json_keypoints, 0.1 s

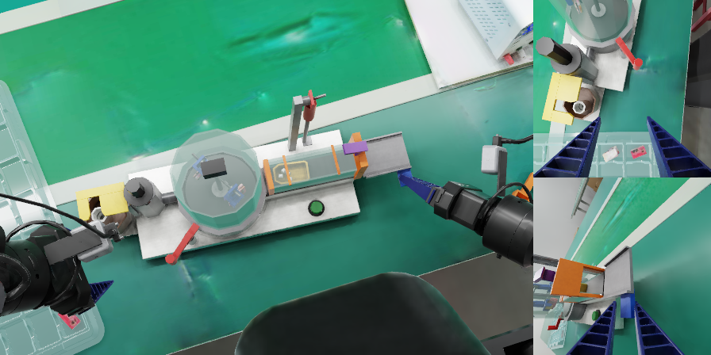R 302 -273 65, 75 49 -44, -6 -62 -78, 24. L 299 226 156, 7 -46 -88, -99 -13 -1, 59. Camera 138 21 1119, 22 -7 -97, -29 -96 0
{"right": {"points": [212.2, -331.6, 118.4, 303.6, -259.4, 82.4, 301.0, -286.5, 47.9]}, "left": {"points": [290.7, 281.7, 262.4, 259.4, 220.8, 156.2, 338.1, 231.3, 156.6]}}

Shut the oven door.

{"right": {"points": [214.4, -307.8, 158.6, 305.1, -240.6, 112.5, 302.7, -271.8, 82.6]}, "left": {"points": [290.7, 281.7, 262.2, 259.0, 220.7, 156.0, 338.5, 231.5, 156.4]}}
